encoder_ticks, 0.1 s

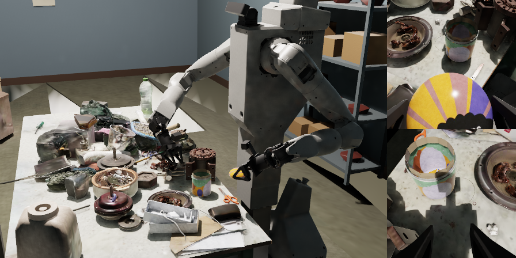R joints -46 -41 76 98 -21 -13 55, 436 32 114, -26 70 -67, 94 35 0, 39. L joints -43 10 33 -130 -6 15 76, 260 311 162, 50 -65 -57, -78 -62 1, 87. Camera 967 1698 912, -32 -88 -34, -94 34 0
1528,1578,2918,3158,1810,1902,2672,39,1557,2157,2427,572,1985,2219,2908,87

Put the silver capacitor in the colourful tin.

1544,1537,2907,3209,1812,1811,2608,39,1557,2157,2427,572,1985,2219,2908,46
